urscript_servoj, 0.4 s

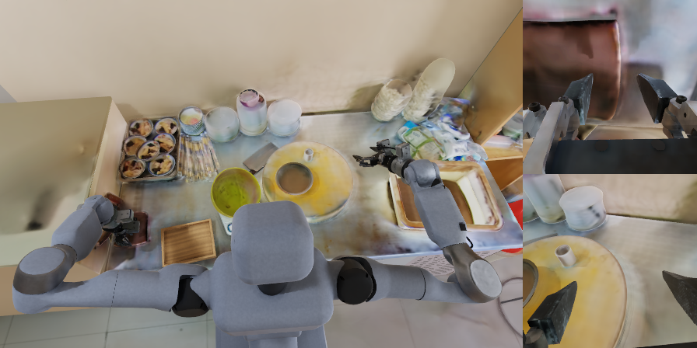R joints -110 10 82 100 70 -36 -25, 540 -435 230, 74 34 -58, 41 -91 -1, 88. L joints 68 24 -2 -98 -24 -2 53, 294 562 51, 0 0 -100, -100 -9 0, 47. Camera -161 25 1273, 51 -2 -86, -7 -100 -1
servoj([-1.9140, 0.1782, 1.4326, 1.7403, 1.2193, -0.6246, -0.4426]) # right
rq_move(0) # right
servoj([1.1808, 0.4210, -0.0366, -1.7191, -0.4128, -0.0378, 0.9169]) # left
rq_move(120) # left

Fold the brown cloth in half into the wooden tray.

servoj([1.2128, 0.3797, -0.0359, -1.6903, -0.3902, -0.0308, 0.8907]) # left
rq_move(164) # left
